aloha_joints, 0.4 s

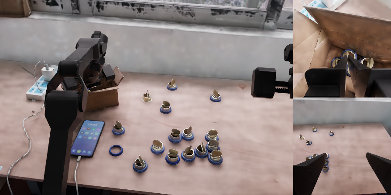R joints 0 69 75 -45 0 -1, 350 -230 279, 77 0 -64, 0 -100 1, 85. L joints 7 142 131 -56 -23 -34, 557 367 74, 32 44 -84, 73 -68 -8, 1. Camera -197 -1 623, 79 14 -59, 18 -98 0
[0.123, 2.476, 2.293, -0.975, -0.406, -0.593, 0.01, -0.007, 1.213, 1.307, -0.791, -0.004, -0.010, 0.99]

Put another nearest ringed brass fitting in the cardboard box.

[0.123, 2.490, 2.283, -0.961, -0.407, -0.603, 0.19, -0.007, 1.213, 1.307, -0.791, -0.004, -0.010, 0.99]
